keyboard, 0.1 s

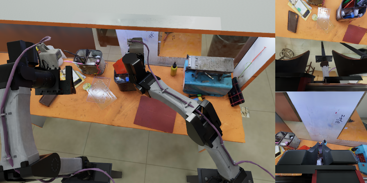R -62 638 532, -2 16 99, 100 5 2, 13. L -338 546 298, 4 89 46, 100 -2 -4, 87. Camera 854, -8 89 46, 100 8 0

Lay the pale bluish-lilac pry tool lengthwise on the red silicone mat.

R> r8 s4 i2 x13
